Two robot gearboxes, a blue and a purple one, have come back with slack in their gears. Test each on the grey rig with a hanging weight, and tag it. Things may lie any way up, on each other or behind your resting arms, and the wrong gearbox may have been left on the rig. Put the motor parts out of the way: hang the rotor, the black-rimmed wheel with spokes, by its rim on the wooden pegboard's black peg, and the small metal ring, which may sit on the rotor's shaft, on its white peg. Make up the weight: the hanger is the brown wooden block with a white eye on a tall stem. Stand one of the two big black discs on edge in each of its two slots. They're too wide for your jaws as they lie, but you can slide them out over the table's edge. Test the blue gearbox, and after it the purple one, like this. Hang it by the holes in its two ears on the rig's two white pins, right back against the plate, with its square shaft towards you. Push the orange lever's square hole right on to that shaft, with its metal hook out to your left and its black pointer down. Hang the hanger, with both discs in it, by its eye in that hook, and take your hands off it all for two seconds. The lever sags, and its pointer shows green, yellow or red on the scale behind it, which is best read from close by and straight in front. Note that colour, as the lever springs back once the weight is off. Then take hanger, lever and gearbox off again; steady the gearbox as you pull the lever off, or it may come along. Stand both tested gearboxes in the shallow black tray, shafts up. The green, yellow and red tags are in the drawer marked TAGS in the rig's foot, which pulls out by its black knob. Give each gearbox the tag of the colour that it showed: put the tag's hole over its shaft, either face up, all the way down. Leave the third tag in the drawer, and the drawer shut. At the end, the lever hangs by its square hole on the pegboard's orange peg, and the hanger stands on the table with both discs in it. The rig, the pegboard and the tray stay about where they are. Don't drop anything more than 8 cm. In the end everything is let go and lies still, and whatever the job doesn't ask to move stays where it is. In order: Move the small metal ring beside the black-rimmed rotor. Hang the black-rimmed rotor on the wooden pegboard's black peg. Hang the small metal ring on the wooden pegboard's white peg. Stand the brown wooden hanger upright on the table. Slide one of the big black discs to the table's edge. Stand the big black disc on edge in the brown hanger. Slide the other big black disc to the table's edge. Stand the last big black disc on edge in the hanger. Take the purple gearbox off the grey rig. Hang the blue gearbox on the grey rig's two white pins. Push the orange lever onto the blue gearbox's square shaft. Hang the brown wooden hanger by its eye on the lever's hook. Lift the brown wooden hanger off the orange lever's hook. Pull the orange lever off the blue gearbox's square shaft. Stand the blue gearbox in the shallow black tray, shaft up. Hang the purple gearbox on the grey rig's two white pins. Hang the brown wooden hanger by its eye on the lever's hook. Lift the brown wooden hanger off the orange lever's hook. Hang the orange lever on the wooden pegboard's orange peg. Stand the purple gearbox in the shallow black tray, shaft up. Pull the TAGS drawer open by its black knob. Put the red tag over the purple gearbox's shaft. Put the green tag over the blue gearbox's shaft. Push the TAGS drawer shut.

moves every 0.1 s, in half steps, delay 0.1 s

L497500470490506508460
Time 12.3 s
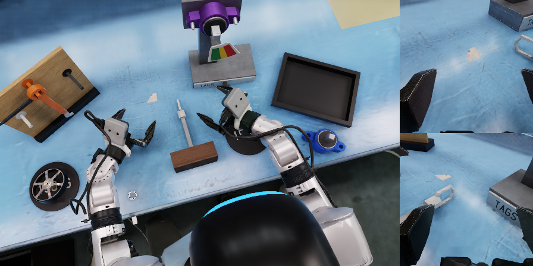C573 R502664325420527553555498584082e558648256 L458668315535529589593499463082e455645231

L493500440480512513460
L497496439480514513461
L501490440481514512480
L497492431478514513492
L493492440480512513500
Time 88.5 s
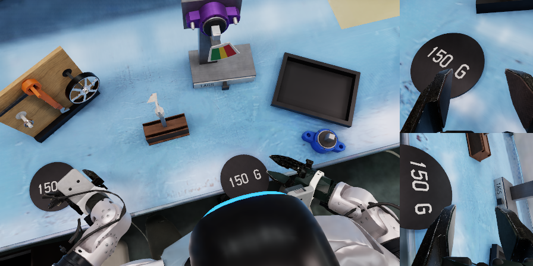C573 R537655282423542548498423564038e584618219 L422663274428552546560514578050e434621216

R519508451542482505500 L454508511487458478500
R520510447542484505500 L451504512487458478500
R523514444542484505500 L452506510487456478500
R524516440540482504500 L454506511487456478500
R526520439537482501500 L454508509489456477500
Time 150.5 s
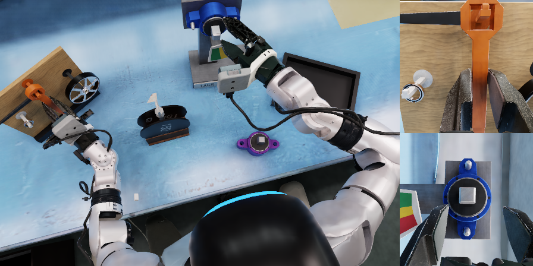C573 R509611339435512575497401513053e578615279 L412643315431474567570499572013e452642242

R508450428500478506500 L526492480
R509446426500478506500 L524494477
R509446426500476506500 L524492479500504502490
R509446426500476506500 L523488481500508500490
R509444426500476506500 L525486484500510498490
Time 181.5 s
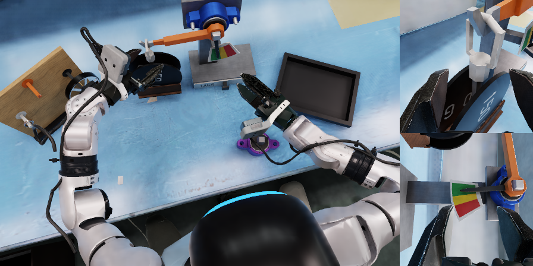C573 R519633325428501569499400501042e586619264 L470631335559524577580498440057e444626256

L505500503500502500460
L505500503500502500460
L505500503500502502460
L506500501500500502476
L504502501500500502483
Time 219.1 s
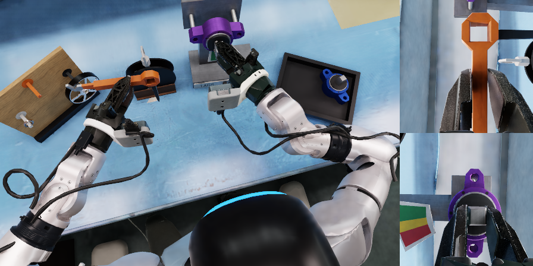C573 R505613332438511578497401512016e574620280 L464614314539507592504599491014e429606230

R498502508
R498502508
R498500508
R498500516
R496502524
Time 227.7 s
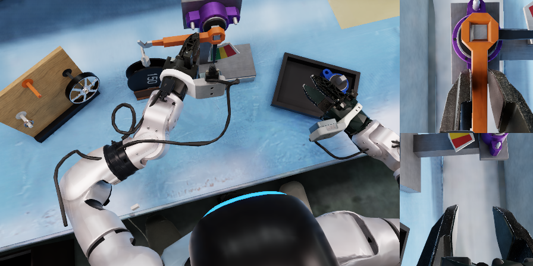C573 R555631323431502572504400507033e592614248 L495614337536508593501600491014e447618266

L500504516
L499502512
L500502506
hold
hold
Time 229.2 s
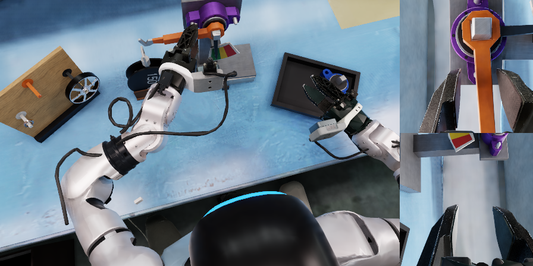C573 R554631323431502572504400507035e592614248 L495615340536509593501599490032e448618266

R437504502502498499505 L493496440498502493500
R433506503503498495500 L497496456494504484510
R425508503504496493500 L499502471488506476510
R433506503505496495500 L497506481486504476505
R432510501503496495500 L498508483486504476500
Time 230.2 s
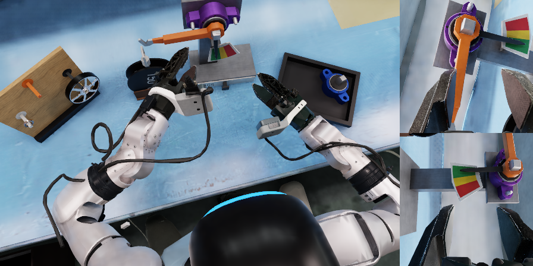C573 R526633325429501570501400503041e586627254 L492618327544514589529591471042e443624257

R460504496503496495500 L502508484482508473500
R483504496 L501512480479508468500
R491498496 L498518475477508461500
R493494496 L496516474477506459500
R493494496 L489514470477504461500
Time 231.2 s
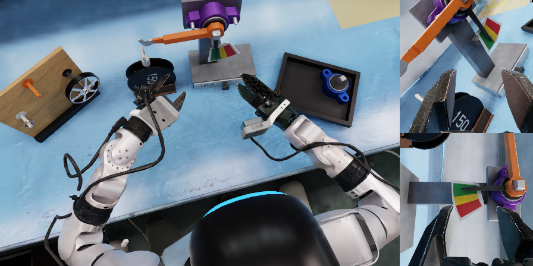C573 R519634325427502569499400501041e583631256 L483627317551517584569550448042e442633241

L454512470485482486500
L454510472486482490500
L444514469483476494500
L446516470483478496500
L445514473483474494500
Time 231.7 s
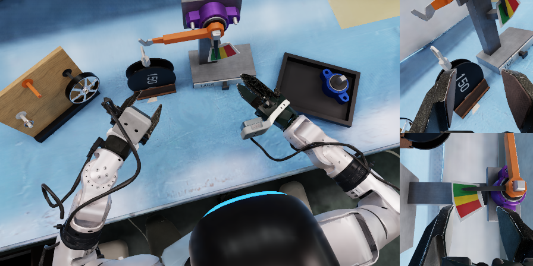C573 R519634325427502569499400501041e583631256 L470629310538524589582537456042e440634232

L438518476479468493500
L450522485475464492500
L466524497475462492500
L489526512473462491500
L499532520470462490500
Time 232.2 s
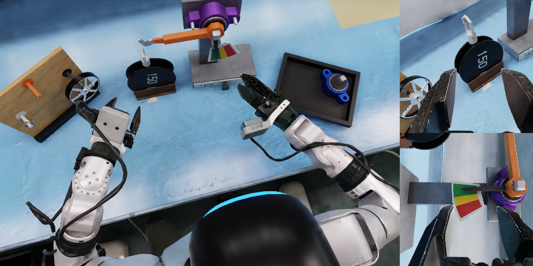C573 R519634325427502569499400501041e583631256 L459629309515532593593527476042e442635235

L513536528467464492500
L526542534463466491500
L543540540466470487500
L548536545468470488500e527468565
L533536548487470488500e524486535
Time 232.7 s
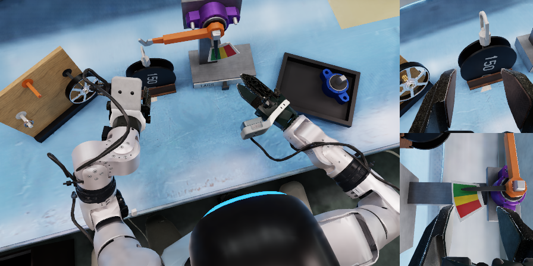C573 R519634325427502569499400501041e583631256 L463631319491547588599516502042e451634256

L527538546499474489500
L512528540510478494500
L504520534519484497500
L499518527525490498500
L502514523527494499500
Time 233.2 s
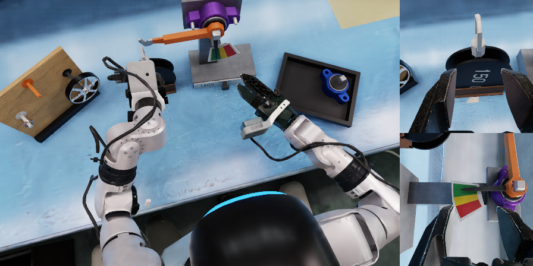C573 R519634325427502569499400501041e583631256 L466637328480546586598507519042e456634260

L508502517520500501500
L507502512518500503500
L505506512518500501500
L503510513520498501500
L503508513520498501500
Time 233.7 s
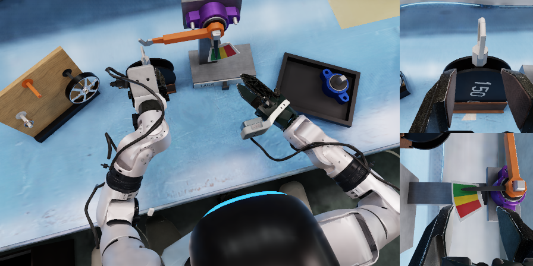C573 R519634325427502569499400501041e583631256 L466639332478533592597502523042e456638255

L503508511518500501500
L507506506510502501500
L510502501
L511502499
L513502499
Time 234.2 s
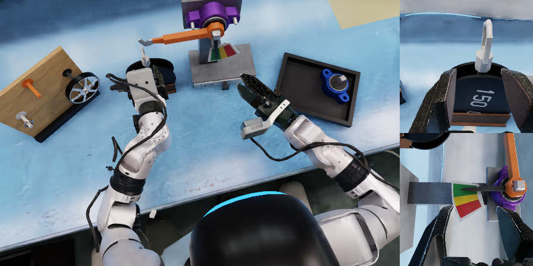C573 R519634325427502569499400501041e583631256 L465640333476525594597499525042e456639253

L513502499
L509502498
L506502500
hold
hold
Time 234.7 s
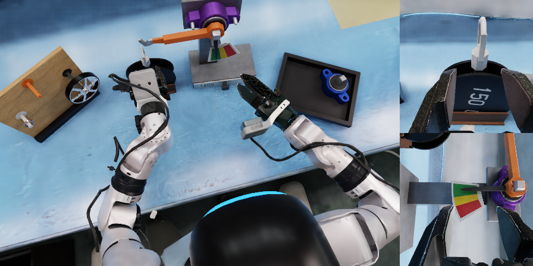C573 R519634325427502569499400501041e583631256 L466640333477524594597500524042e456639253

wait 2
L499502512
L498506524502500499500
L492510531
L490510530
L492508525
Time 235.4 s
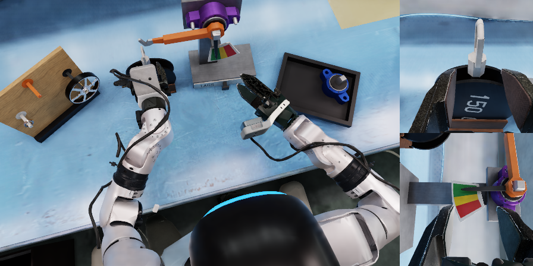C573 R519634325427502569499400501041e583631256 L466641337478524595597499523042e457639255

L493506521
L494504515
L495502511
L498502508
L499498504
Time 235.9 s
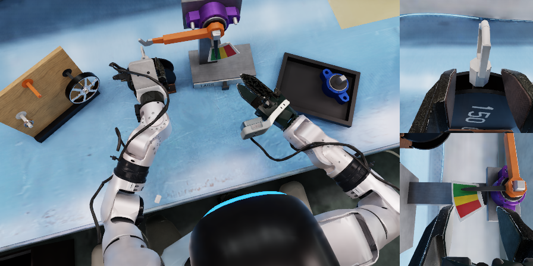C573 R519634325427502569499400501041e583631256 L465643340477524594597499524042e458637257

L500498502500500502460
L500496502500500502460
L500496502500500502473
L500498502500500500483
L500498502500500500483
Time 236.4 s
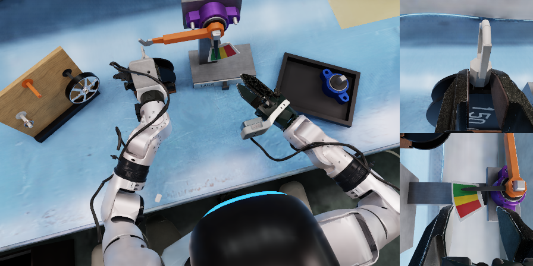C573 R519634325427502569499400501041e583631256 L465643341477524594597500524018e458637257

L500498502500498500483
L485472494
L472444487
L458416477502504499490
L457392474507510498490
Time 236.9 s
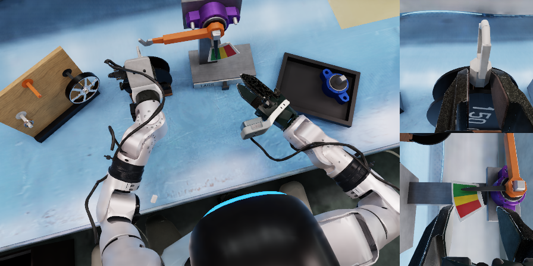C573 R519634325427502569499400501041e583631256 L462640339477527593597502524018e455636257

L492402482507516496490
L530420489505518495490
L534450496505512495490
L513470497505504497490
L496482499505498497490
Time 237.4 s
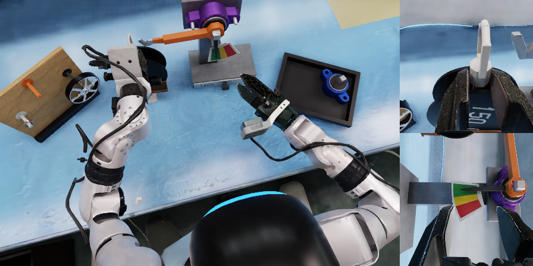C573 R519634325427502569499400501041e583631256 L462626336486527595599502514018e450630259

L498482501507500496490
L498482501507500496490
L498480501507498496490
L496484501505498497490
L498490501
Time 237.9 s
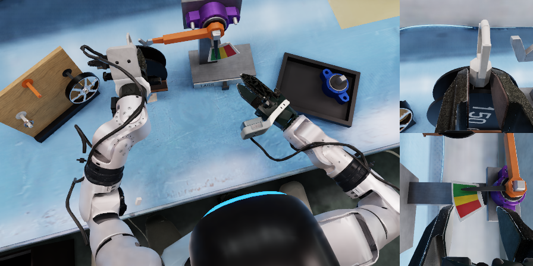C573 R519634325427502569499400501041e583631256 L462625336486526596599501515018e450630259

L502494500
L500496500
hold
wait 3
L512498501502500500490
L524498502
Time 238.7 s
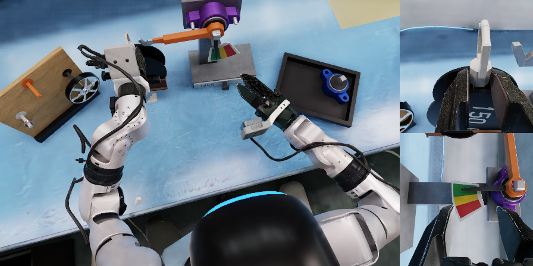C573 R519634325427502569499400501041e583631256 L462624336485525596599500515018e450630259

L532500502
L534504503
L531510502
L528514503
L520522501
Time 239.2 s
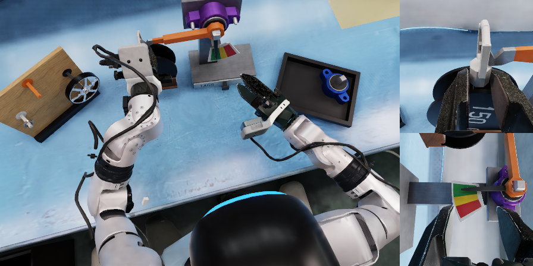C573 R519634325427502569499400501041e583631256 L468624336486524596599499514018e453631261

L511532499
L504534499
L504528499
L504516501
L502512500
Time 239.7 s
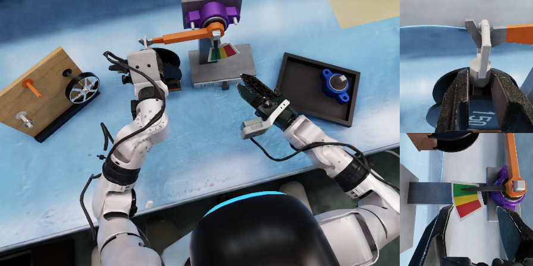C573 R519634325427502569499400501041e583631256 L470627336486523596599499515018e455633260

L502510500500500502540
L502510499500500502540
L503516497495500503532
L503520497493500502512
L502508500
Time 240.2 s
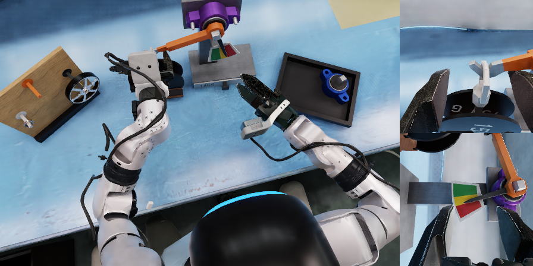C573 R519634325427502569499400501041e583631256 L470628336486523596599500515056e455634259

hold
hold
hold
L500500484
L501502471
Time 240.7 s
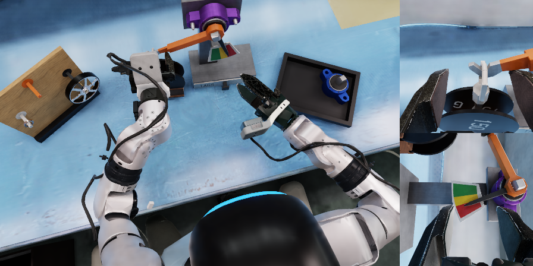C573 R519634325427502569499400501041e583631256 L471629336486524596599500515057e455634259

L505504464
L506510475
L507514479
L505516481495502503500
L505518479495502503500
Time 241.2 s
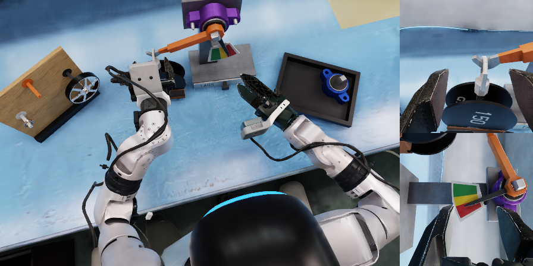C573 R519634325427502569499400501041e583631256 L471628331484520597599499517057e455636256

L505516479493504502500
L508516477494504500500
L508518477494504500500
L504516483494502500500
L505514489493504502500
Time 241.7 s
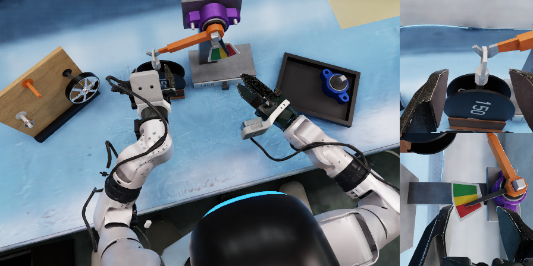C573 R519634325427502569499400501041e583631256 L471629328484520597599499516057e454638254

L504516493493504502500
L503516495494502500500
L503516495
L505516495
L505512497
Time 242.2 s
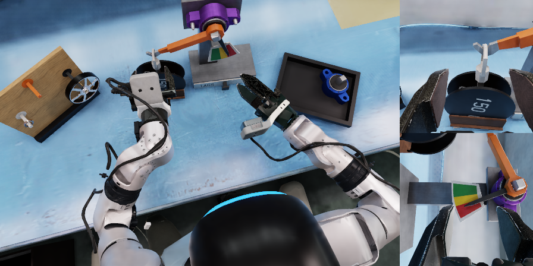C573 R519634325427502569499400501041e583631256 L471629327484521596599499516057e454638253

L505508497
L504504499
hold
hold
hold
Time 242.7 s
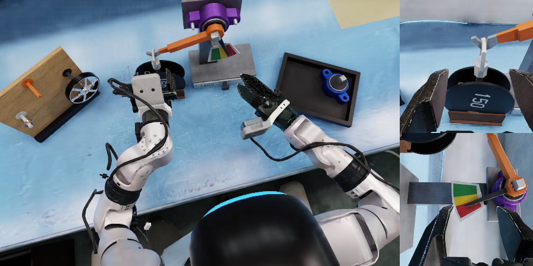C573 R519634325427502569499400501041e583631256 L471630326485523596599500516057e454638253

hold
hold
hold
hold
hold
hold
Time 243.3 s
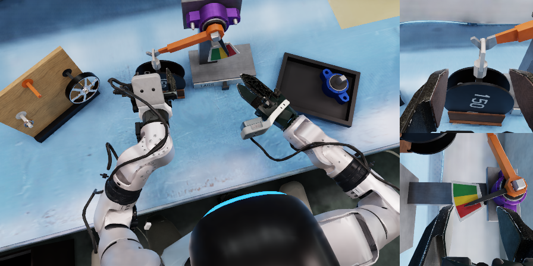C573 R519634325427502569499400501041e583631256 L472630326485523596599500516057e454638253

hold
hold
hold
hold
hold
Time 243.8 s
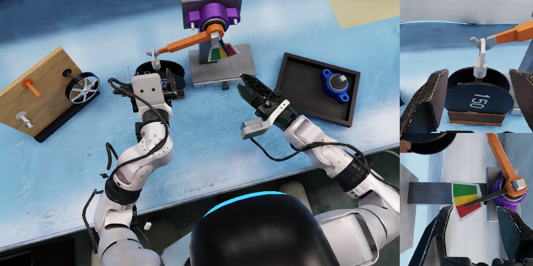C573 R519634325427502569499400501041e583631256 L472630326485523596599500516057e454638253

hold
hold
hold
hold
hold
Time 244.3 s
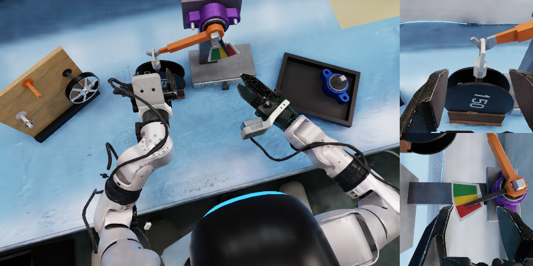C573 R519634325427502569499400501041e583631256 L472630326485523596599500516057e454638253

hold
hold
hold
hold
hold
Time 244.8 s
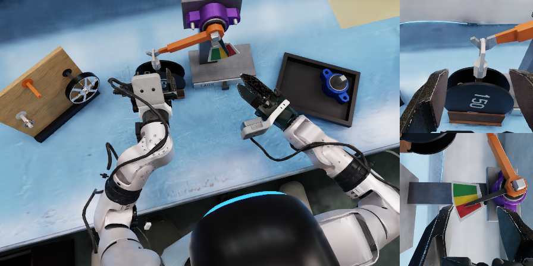C573 R519634325427502569499400501041e583631256 L472630326485523596599500516057e454638253

L501524519500506500500
L505546538500510500500
L499550545500508500500
L494534538
L494516531
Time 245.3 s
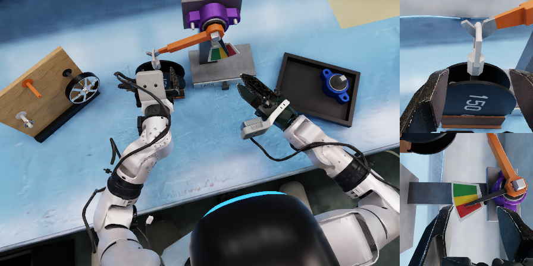C573 R519634325427502569499400501041e583631256 L473638332491525596599499510057e454638253

L494504525
L495500521
L496498515
L497496512
L496496507
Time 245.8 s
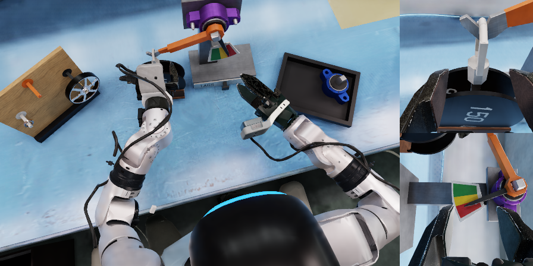C573 R519634325427502569499400501041e583631256 L472640337491526596600499510057e455637255

L497494503
L497494503504500501460
L498492501504500501460
L498492501504500501460
L498494501503500503476
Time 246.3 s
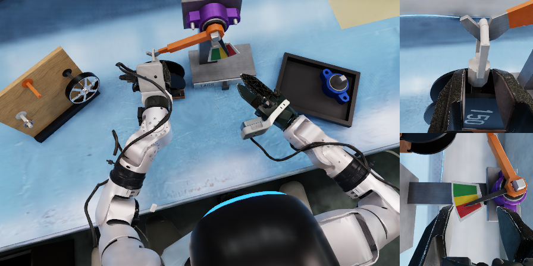C573 R519634325427502569499400501041e583631256 L472640337491525596599499510021e455637255

L500494500502500500483
L500496500502500500483
L500496500502500500483
L497472505
L491450510
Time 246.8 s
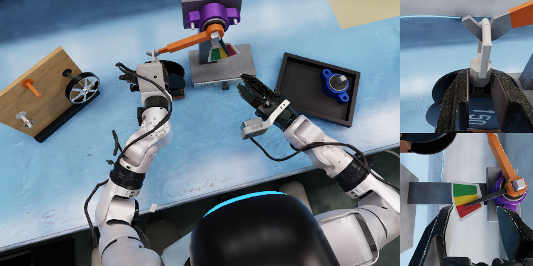C573 R519634325427502569499400501041e583631256 L472640337490525596599500510018e455637256

L489432510
L487422509
L488432505
L489442503
L479458501
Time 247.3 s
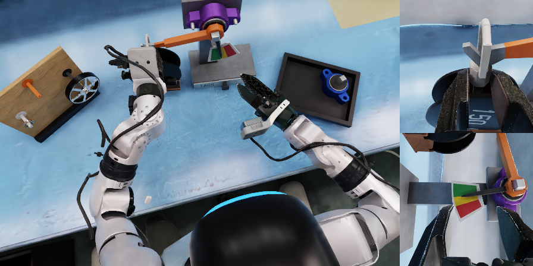C573 R519634325427502569499400501041e583631256 L470629339491526596600501509018e453632260

L469468500
L453478498
L445480498
L449512497
L461534500
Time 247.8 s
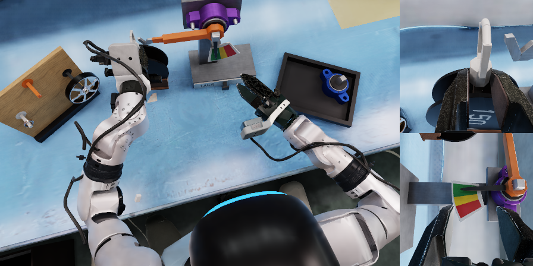C573 R519634325427502569499400501041e583631256 L462627338491526596600501509018e449630259

L472538503
L480526507508498502490
L486516507508498502490
L488514505508498500490
L490512506506498500490
